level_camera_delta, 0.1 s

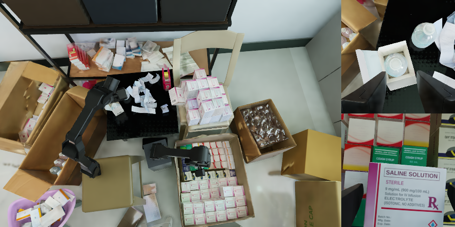R 200 1455 119, 38 92 1, 16 -5 -99, 79. L -322 1026 414, -16 91 38, 94 2 34, 29. Camera 1656, 0 95 31, 100 0 0

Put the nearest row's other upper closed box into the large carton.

R500485500500500500501 L500500500500500500499
